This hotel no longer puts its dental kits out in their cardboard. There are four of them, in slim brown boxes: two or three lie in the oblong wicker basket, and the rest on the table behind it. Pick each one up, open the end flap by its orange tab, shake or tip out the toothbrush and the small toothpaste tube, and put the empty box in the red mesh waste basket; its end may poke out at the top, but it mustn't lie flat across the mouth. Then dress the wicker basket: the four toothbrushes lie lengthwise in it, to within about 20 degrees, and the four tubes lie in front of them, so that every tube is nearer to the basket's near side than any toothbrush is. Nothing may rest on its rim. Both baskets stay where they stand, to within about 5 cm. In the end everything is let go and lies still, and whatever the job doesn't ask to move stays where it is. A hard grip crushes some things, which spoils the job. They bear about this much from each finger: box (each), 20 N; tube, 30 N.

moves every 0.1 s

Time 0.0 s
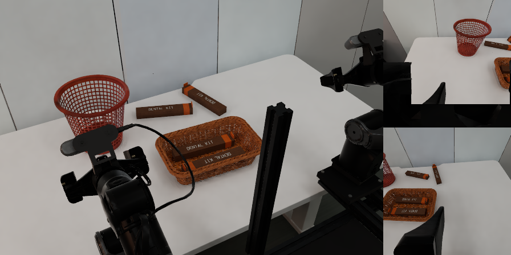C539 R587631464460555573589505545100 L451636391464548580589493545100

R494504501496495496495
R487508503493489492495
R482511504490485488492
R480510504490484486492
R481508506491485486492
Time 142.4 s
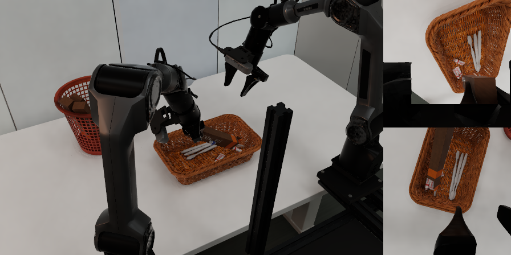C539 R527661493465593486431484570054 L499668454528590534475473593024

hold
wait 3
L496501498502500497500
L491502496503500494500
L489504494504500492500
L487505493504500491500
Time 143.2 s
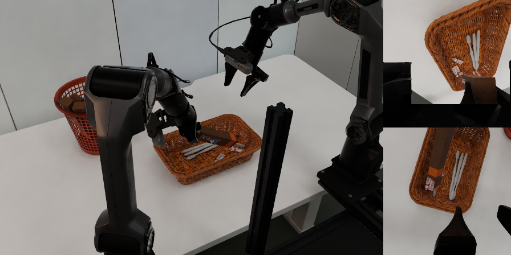C539 R527661493465593486431484570054 L498668454533587538473470592024

L489507495504500490500
L490510496503501489500
L491513498503501487500
L491516498502502486500
L492521497502502484500
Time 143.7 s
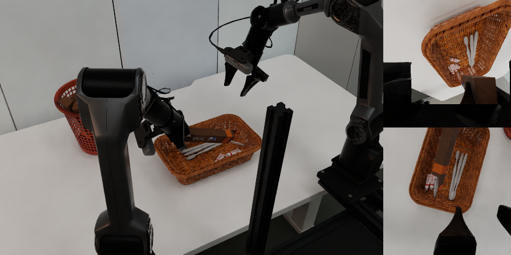C539 R527661493465593486431484570054 L493670454543579543469468590024

L493523496501503482500
L493522498502503481500
L492520501503502480500
L490512511502498484500
L488505520501494490500
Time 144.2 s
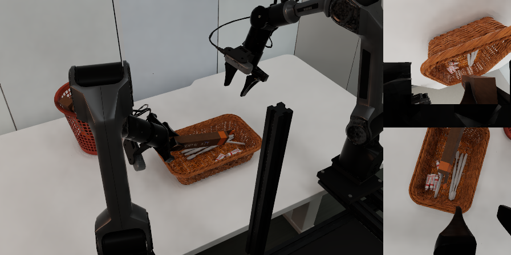C539 R527661493465593486431484570054 L487679456559566546463471588024

L491496522497492497500
L496491519494493503500
L501490512491495507500
L505488506490496510500
L506487503490497510500
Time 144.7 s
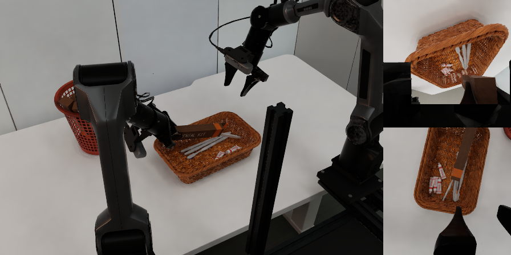C539 R527661493465593486431484570054 L486676463550574544459475588024

L506487502489497511500
L506487502489498511500
L506487502489498512500
L504487500489498512500
L503486498488498512500
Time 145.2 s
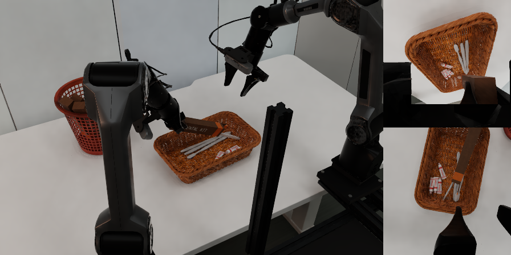C539 R527661493465593486431484570054 L489669465536586535462479590024

L491490491490499510500
L480496485493500508500
L469501478496501506500
L463502476498502504500
L459504474499503503500
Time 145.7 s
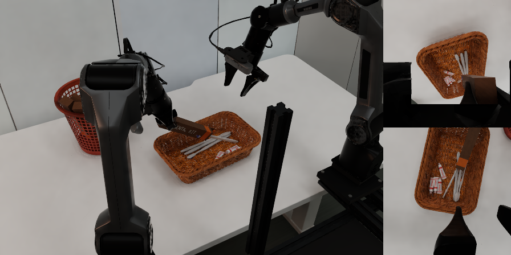C539 R527661493465593486431484570054 L480666461527591531463480591024

L460505473499503502500
L461504473499503502500
L464502473499503501500
L471492475499503502500
L479483477499502502500
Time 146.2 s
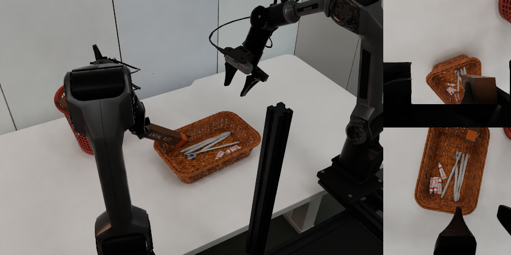C539 R527661493465593486431484570054 L464664453524591533466476591024

L487472480499501503500
L491465481499500504500
L492460483498499505500
L493458484498499505500
L495473487498499503500
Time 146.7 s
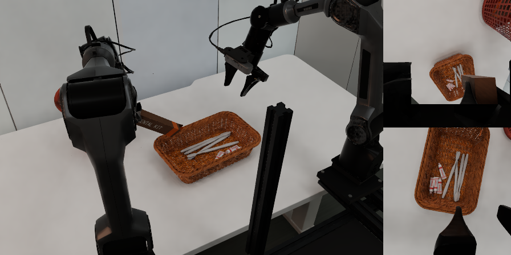C539 R527661493465593486431484570054 L460649448517592535468472591024

L498488490
L500499494
L501502496
L501502496
L501502496
L501502496
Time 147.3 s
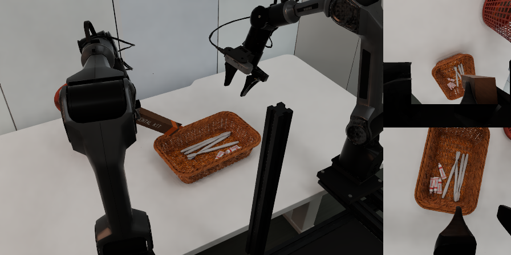C539 R527661493465593486431484570054 L460647447517593534468473591024

L500501497
hold
hold
hold
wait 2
L493492504503505506500
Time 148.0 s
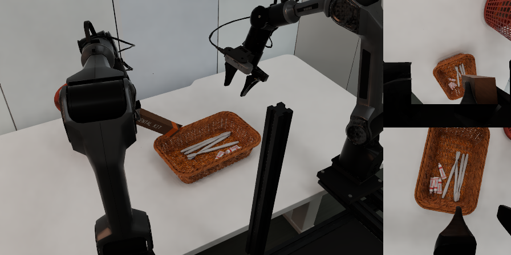C539 R527661493465593486431484570054 L460647446517593533468474591024

L487483508507510511500
L481475511510514515500
L480472513511515516500
L479472514512515517500
L479472514512515517500
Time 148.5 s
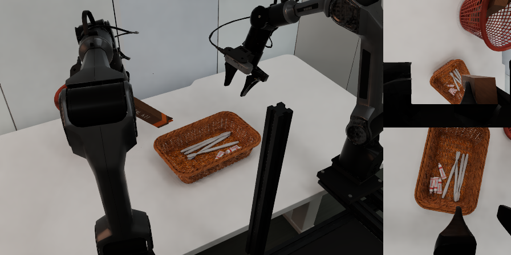C539 R527661493465593486431484570054 L455639449508591540489461591024

L478471514512515517500
L478470516513515517500
L477469517513515517500
L477469517513516517500
L478468517514516518500
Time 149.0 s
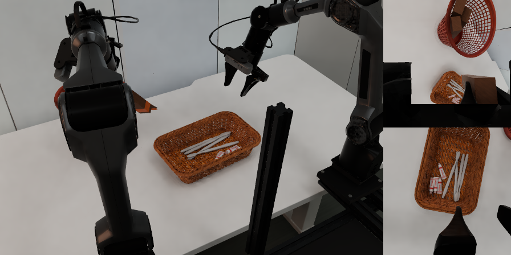C539 R527661493465593486431484570054 L447629454499585552517449584024

L478468516514516518500
L479467517514515518500
L479467517514515517500
L481470521511514517500
L481474525509513517500
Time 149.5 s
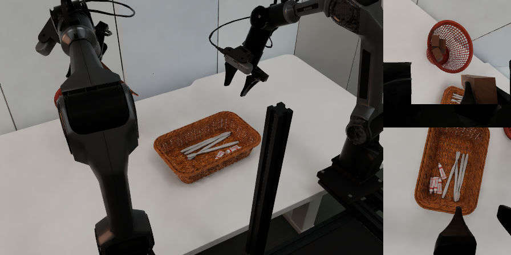C539 R527661493465593486431484570054 L437617460492575566549446568024

L481484534503509516500
L480496542497506516500
L484502533496502512500
L489512531493501511500
L491517533491499511500
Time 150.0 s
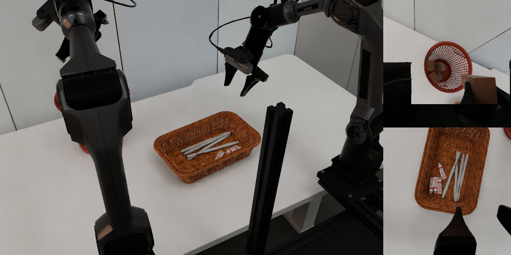C539 R527661493465593486431484570054 L430616472483575564563458566024

L493516530492499509500
L493525526492499507500
L494532522493499506500
L496528518495500505500
L498533516496500503500
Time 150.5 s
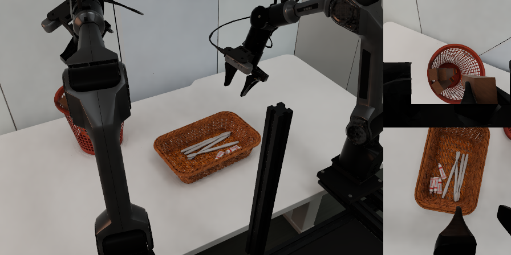C539 R527661493465593486431484570054 L428626480475580554566473570024

L499535515498500503500
L500536514498500502500
L501541513498501502500
L501541513497501502500
L501539512498501502500
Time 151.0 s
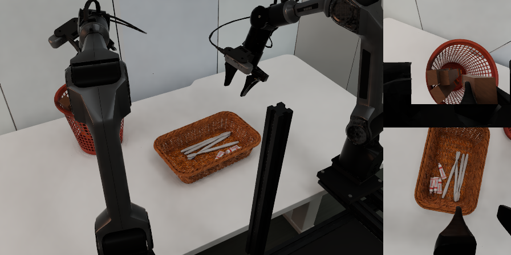C539 R527661493465593486431484570054 L427640483472582551566478572024

L502527510
L502523509500501501500
L502520509500501501500
L502521509
L503520508499501501500
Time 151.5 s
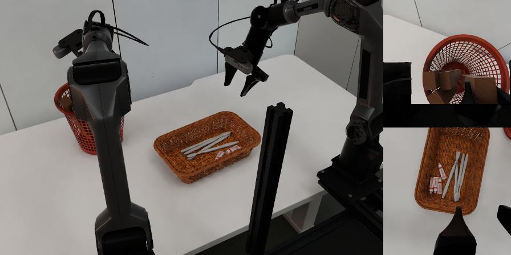C539 R527661493465593486431484570054 L426648485471582549566481572024

L503517507
L503515506
L503514506
L502515505499501501500
L502515505
